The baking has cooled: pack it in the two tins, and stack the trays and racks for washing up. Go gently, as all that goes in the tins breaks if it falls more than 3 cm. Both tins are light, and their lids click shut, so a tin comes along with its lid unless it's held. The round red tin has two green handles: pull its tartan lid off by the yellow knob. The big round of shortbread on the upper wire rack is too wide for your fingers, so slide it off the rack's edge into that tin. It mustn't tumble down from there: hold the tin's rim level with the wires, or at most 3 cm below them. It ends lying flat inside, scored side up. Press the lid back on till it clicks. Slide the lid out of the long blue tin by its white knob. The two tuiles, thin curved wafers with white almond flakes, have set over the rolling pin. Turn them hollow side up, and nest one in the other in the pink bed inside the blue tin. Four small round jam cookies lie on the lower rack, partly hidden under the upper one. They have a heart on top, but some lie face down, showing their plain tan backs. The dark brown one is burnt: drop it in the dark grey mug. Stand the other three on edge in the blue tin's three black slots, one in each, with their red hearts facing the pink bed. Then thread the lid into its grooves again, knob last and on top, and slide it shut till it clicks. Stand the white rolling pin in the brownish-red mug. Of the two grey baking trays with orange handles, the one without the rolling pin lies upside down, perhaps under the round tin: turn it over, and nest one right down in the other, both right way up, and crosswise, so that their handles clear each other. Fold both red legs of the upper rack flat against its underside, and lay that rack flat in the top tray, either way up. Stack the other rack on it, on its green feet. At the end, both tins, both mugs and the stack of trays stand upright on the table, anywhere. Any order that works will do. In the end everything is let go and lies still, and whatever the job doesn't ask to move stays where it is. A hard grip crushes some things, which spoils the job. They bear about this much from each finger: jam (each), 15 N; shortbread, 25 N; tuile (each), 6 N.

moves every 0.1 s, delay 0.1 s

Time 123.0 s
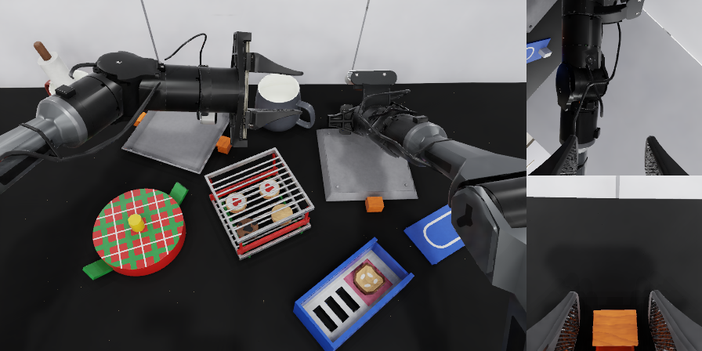C557 R548653387498567574600500503044 L513598347595524519505426568044

R500500500500500500460
R500500500500500500460
R500500500500500500471
R500501500500500500475
R500500500500500500475
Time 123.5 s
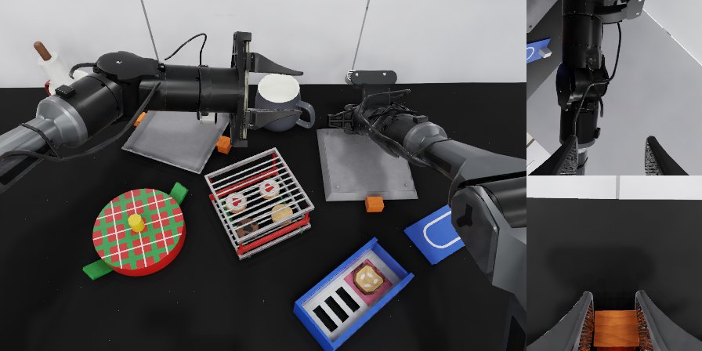C557 R548653387498567574600500503026 L513598347595524519505426568044

R500500500500500500475
R500492500
R500483500
R501476500
R502469501
R506468509501503500490
R511471517501506500490
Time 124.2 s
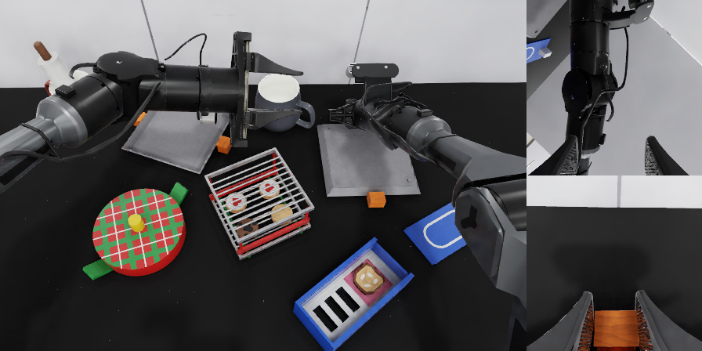C557 R548648388498568574600500503026 L513598347595524519505426568044

R516477516499511504490
R520486512497514508490
R519493502495518516490
R517494494494522524490
R509493487493523533490
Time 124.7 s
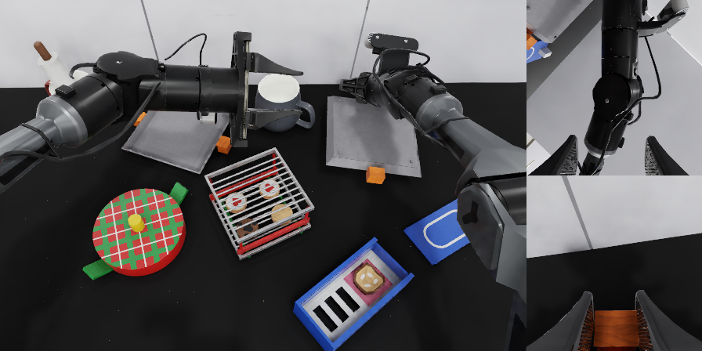C557 R554641393503569573598510486026 L513598347595524519505426568044

R502490484494524538490
R493486482494522541490
R486487481494521543490
R480491482493519544490
R475492484492517544490
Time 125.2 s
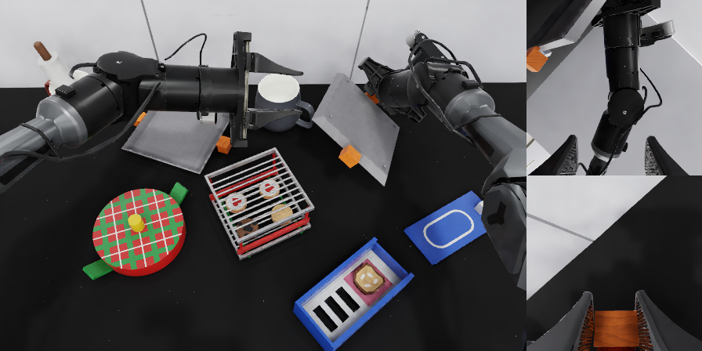C557 R554638388488572568570555454026 L513598347595524519505426568044

R469492487492515544490
R465491489491513544490
R464492493492511541490
R464492496493509538490
R471495497494506529490
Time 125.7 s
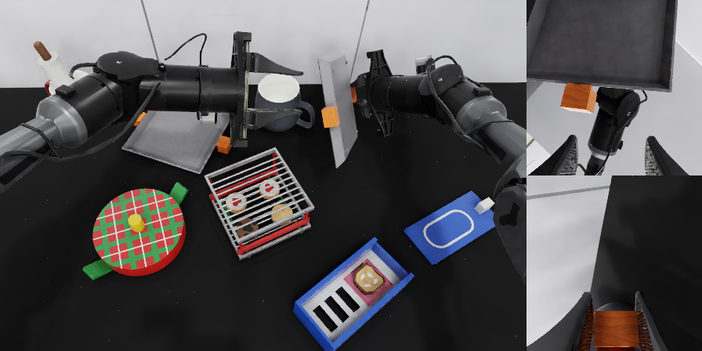C557 R541635386460562567511576436026 L513598347595524519505426568044

R476499497494504522490
R483502496496501513490
R487502495497499507490
R490503494498497503490
R491503493498497502490
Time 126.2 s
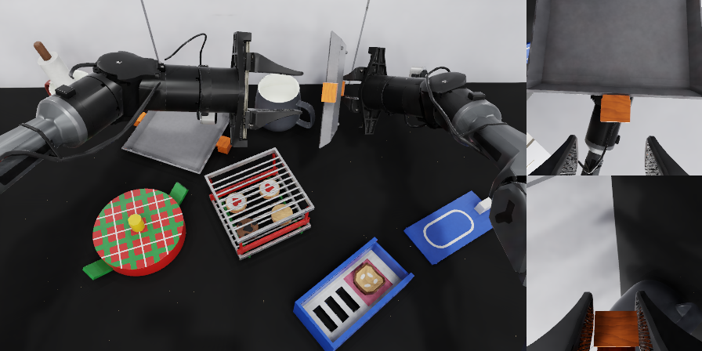C557 R537634387454556569493575434026 L513598347595524519505426568044

R491502493498497502490
R491502494498497502490
R493501495
R495501497
R498500498
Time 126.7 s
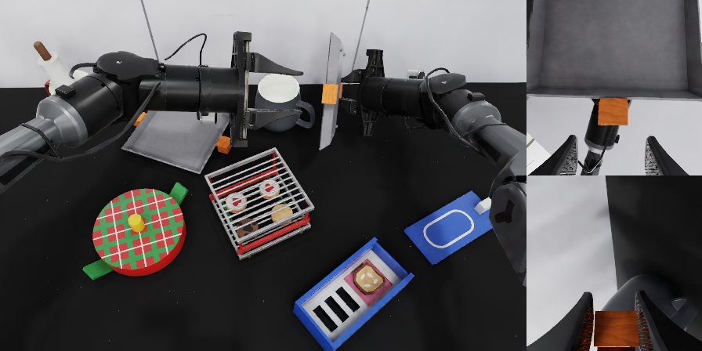C557 R536635386452556567494574433026 L513598347595524519505426568044

hold
hold
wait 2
L511503503
L523506505
L527508507
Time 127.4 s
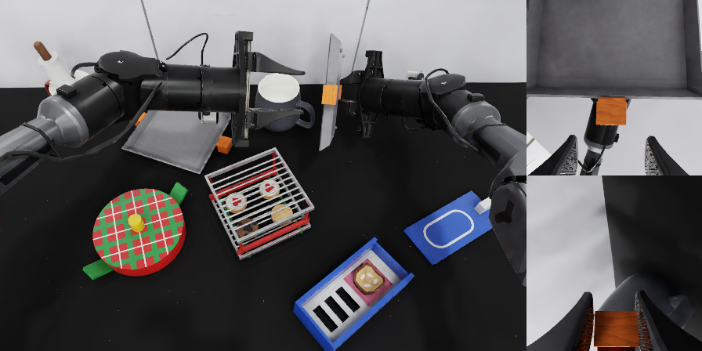C557 R536635386451557566494574433026 L515597346596523518505426567044

L526511509499498500500
L521511510500497500500
L519509511500497501500
L512506509
L505505507
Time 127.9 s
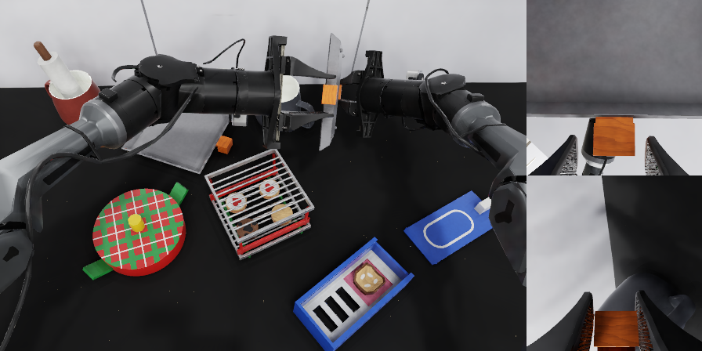C557 R536635386451557566493573433026 L525600347596523517505426567044

L501505506
L500505506
L500505506
L500505506
L500504504
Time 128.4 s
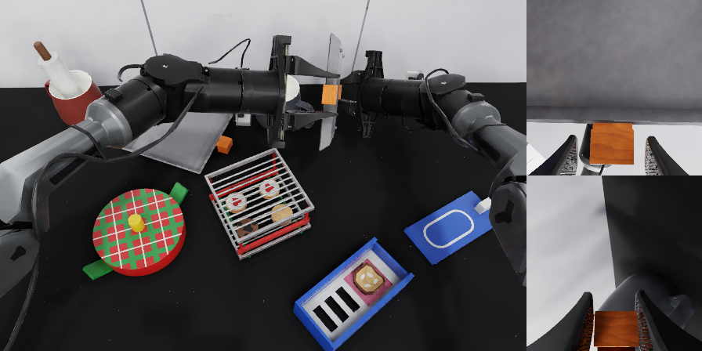C557 R536635386451557566493573432026 L525600348596523518505427568044

L500502503
hold
hold
hold
hold
L500500500500500500460
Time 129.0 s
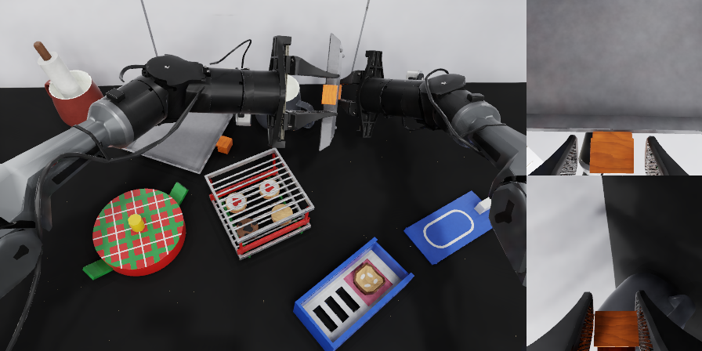C557 R536635386451557566493573432026 L526601349595523519505427568044

L500500500500500500460
L500500500500500500472
L500500500500500500475
L500501500500500500475
L500501500500500500475
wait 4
R500500500500500500540 L500500500
R500500500500500500540 L500500500
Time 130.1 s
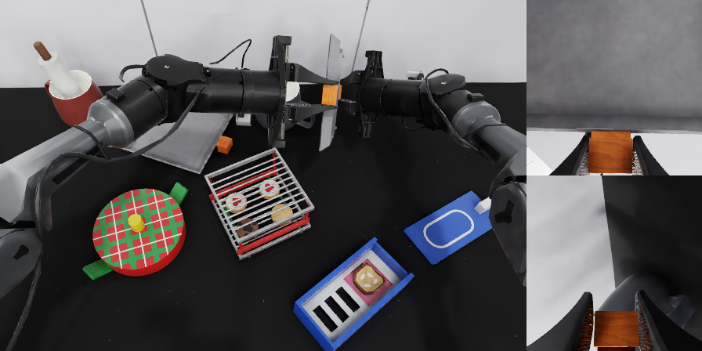C557 R536635386451557566493573433030 L526601349595523519505427568026

R500500500500500499536 L500500499
R500502500500500499516 L499498499
R505496493 L499497499
R511490486 L499496499
R516486479501499498500 L493486491507498500490
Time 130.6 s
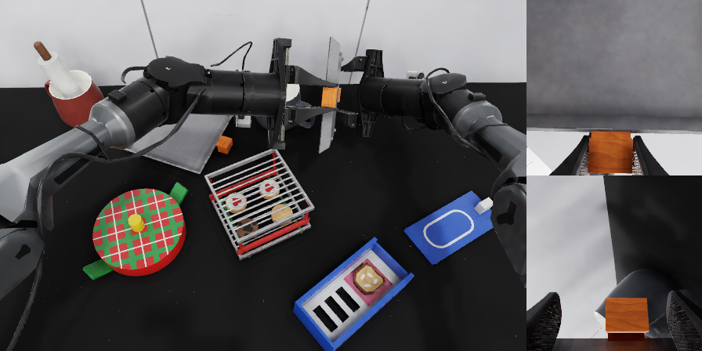C557 R535633384451556566493573432069 L526602349595524519505427568026

R519484475501498496500 L487476483512497502490
R521485468503494487500 L477468477519496506490
R520486462504489478500 L471464474523496510490
R519486454508484468500 L465474479524498517490
R520486448510481463500 L463486484524500522490
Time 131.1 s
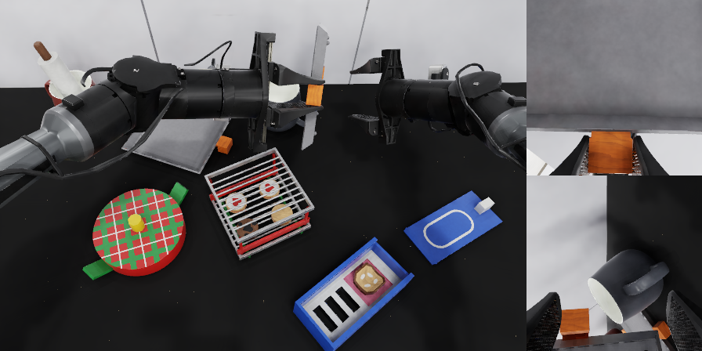C557 R541624372454560565509576436069 L518592341592527527509415552026

R522486444513481460500 L457504492522503528490
R521485441515480459500 L451516499521504533490
R522483438516480459500 L444531506520506537490
R523481438518481459500 L441540510519508541490
R524480434519482460500 L439550515518511542490
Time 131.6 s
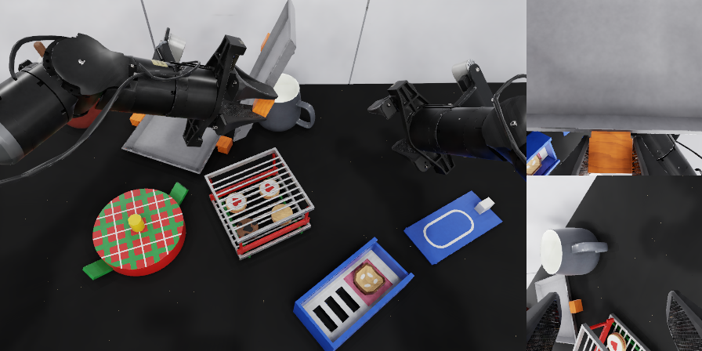C557 R548615346469569566563566460069 L500595338578553533548415521026

R525479431520482461500 L437556518518513543490
R524479429519483463500 L437561522517515542490
R522479428518483464500 L437565524516515541490
R519483427516484467500 L438568526515516539490
R518488427513485470500 L439568527515515537490
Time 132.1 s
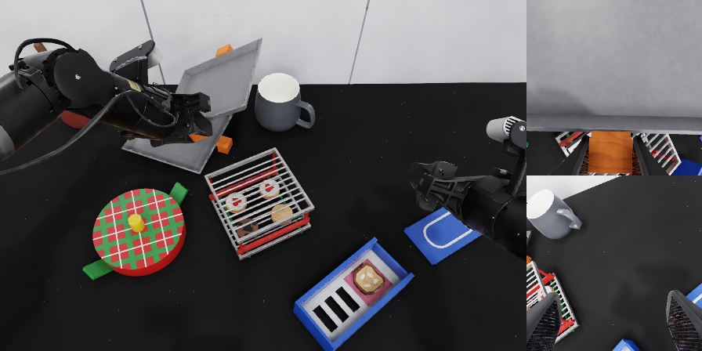C557 R556605314485560578595531494069 L475618345547580536588454488026

R514492439510488476500 L444560528515514532490
R510495449508490481500 L449554526514512528490
R507498466505493487500 L460539521511509520490
R505500478502495491500 L470528517509506515490
R504502490501498494500 L483514512506503508490
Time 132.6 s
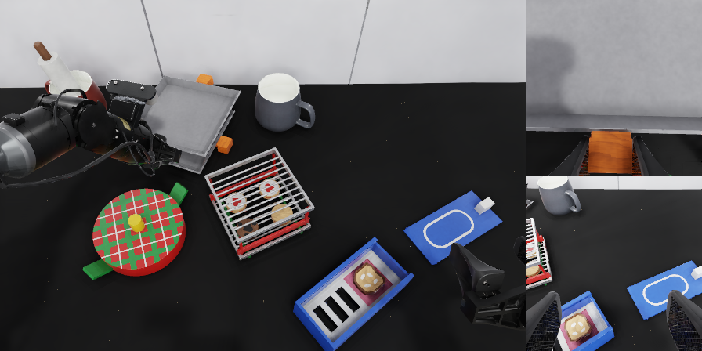C557 R560599291488552585599505512069 L455641353521587543594494466026

R503502497500499496500 L491506509504501503490
R502502501 L495502506
R501502502 L496502504
R501501503 L497502503
R501501503 L497502503
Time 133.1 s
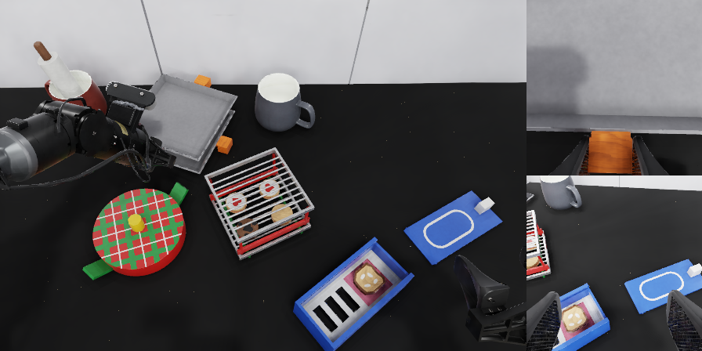C557 R561599288487552585599502514069 L452643354519587546593500462026

R501501502 L498501503
R501501502 L498501502
R500501502
R500501502
hold
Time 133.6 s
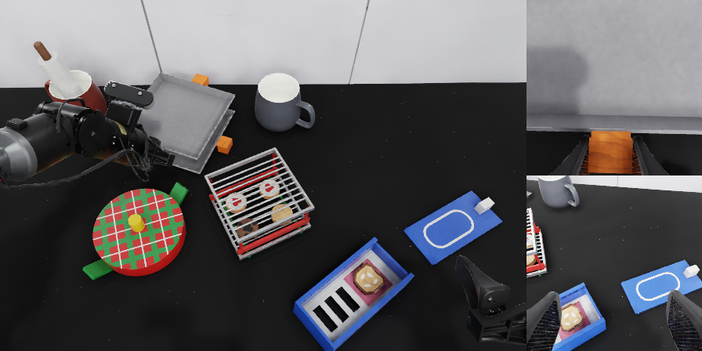C557 R561600288489552585599500514069 L452644355518586547593500463026

hold
hold
hold
hold
hold
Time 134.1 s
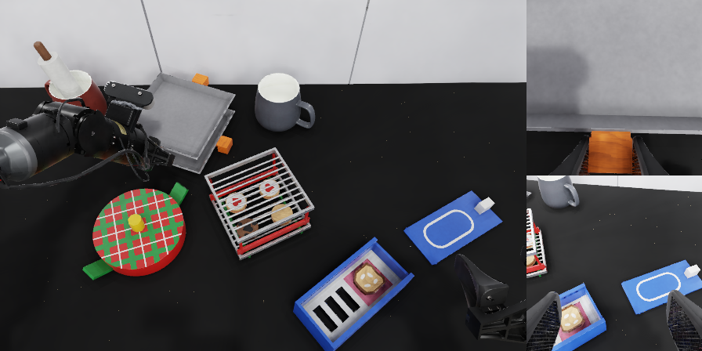C557 R561600289488552585599500514069 L452644355518586547593500463026

L500508497502500499490
L499515495504499498490
L499518495504499498490
L500515498505500498490
L501510502504500498490
L501509503
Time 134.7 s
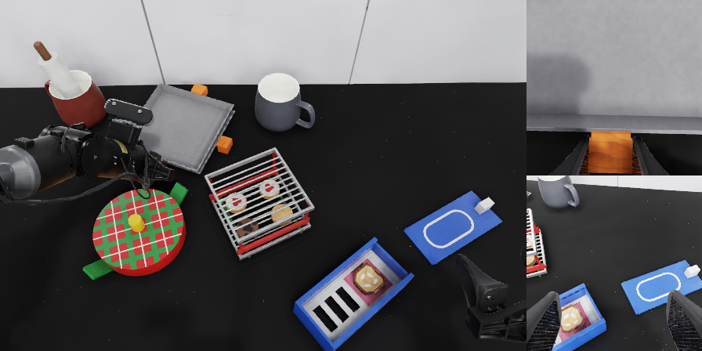C557 R561600289488552585599500514069 L451650353520584550593500464026

L501507504497500501490
L501504503492500503490
L501501502492500503490
L500500500495500502490
hold
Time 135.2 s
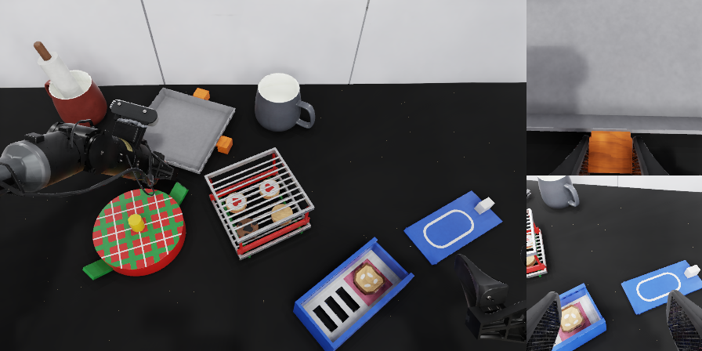C557 R561600289488552585599500514069 L452653355518587546593499464026

hold
hold
hold
hold
hold
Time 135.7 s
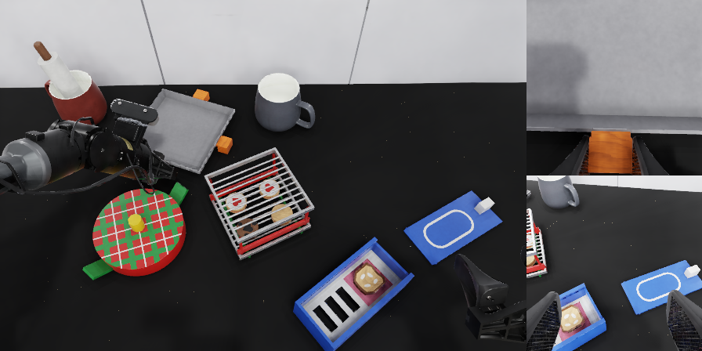C557 R561600289488552585599500514069 L451653354518587545593499464026

hold
hold
hold
L500499500500500500517
L500499500500500500517
L500499500500500500514
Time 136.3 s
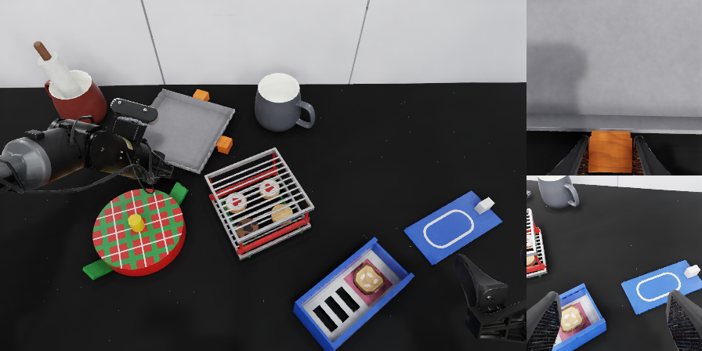C557 R561600289488552585599500514069 L451653355518587545593499465034

hold
L498491494
L496481490
L496475487
L496474485
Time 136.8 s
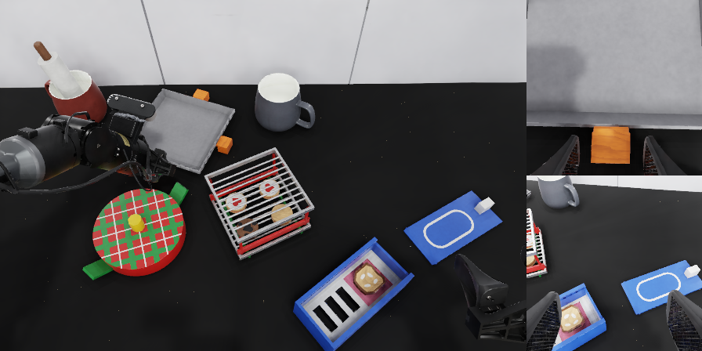C557 R561600289488552585599500514069 L451649354518587546593499464042

L507481487500506500500
L518488489501511500500
L539486492502523499500
L555480494503531498500
L564470493504537497500
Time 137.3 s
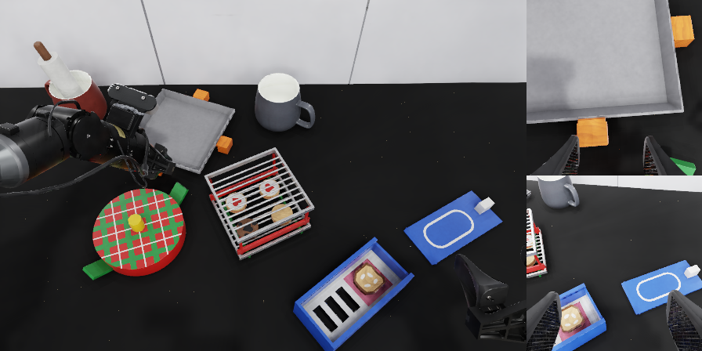C557 R561600289488552585599500514069 L457640351525586545588500452042

L567467489503539497500
L562476483502536498500
L556486480501532499500
L545499481501524500500
L536506483500518500500
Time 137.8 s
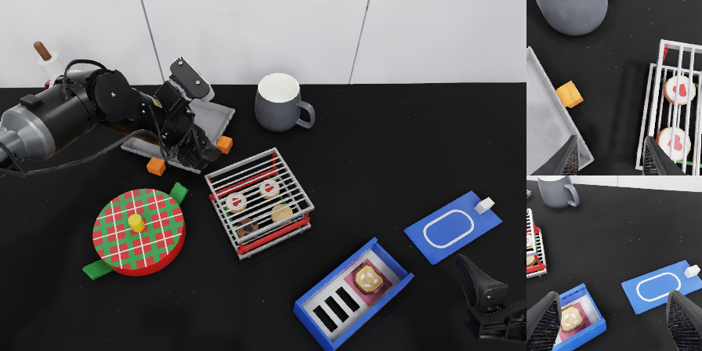C557 R561600289488552585599500514069 L482629347548582531553501415042

L523506488500511499500
L513504492499506499500
L507502495499503499500
L505502496
L505502496
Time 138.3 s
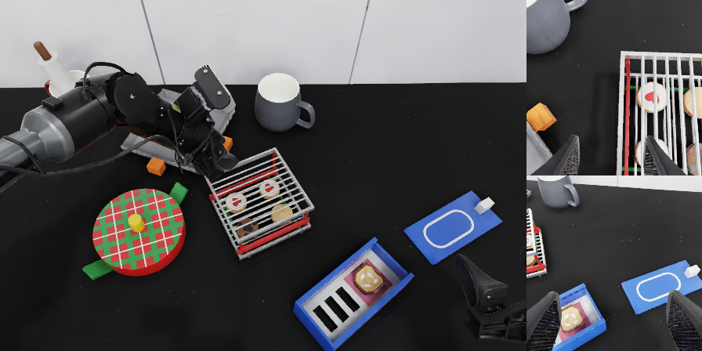C557 R561600289488552585599500514069 L486630345550582527546501411042

L505502496
L504502496
L503501497
L502501498
hold
